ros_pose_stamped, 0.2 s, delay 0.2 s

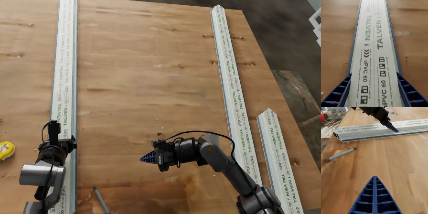R 436 116 87, 3 84 -54, 100 -4 0, 0. L 565 458 25, 77 8 -63, 10 -100 0, 78. Camera 145 203 941, 53 -18 -83, -9 -98 15
right_pose: {position: {x: 0.4356, y: 0.1161, z: 0.0873}, orientation: {x: -0.633, y: -0.608, z: -0.344, w: 0.333}}
right_gripper: {position: 0.0000}
left_pose: {position: {x: 0.5646, y: 0.4583, z: 0.0251}, orientation: {x: -0.902, y: -0.044, z: -0.428, w: 0.023}}
left_gripper: {position: 0.0780}

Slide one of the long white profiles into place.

right_pose: {position: {x: 0.4354, y: 0.1161, z: 0.0872}, orientation: {x: -0.634, y: -0.607, z: -0.344, w: 0.333}}
left_pose: {position: {x: 0.5803, y: 0.4402, z: 0.0555}, orientation: {x: -0.900, y: -0.053, z: -0.431, w: 0.026}}
left_gripper: {position: 0.0373}
